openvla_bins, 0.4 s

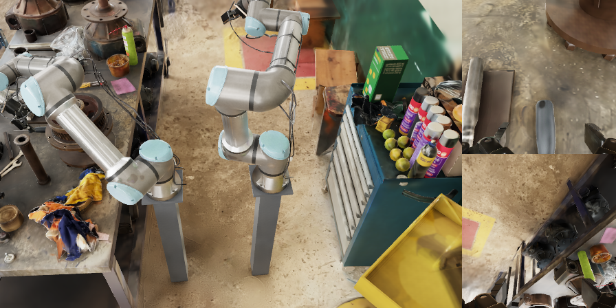R 8 -560 1688, -38 5 92, -85 38 -37, 88. L -867 -133 1819, 50 58 65, 1 74 -67, 88. Camera 1317, 1 -67 -74

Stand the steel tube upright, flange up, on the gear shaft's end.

128 128 128 128 128 128 255 128 128 128 128 128 128 255
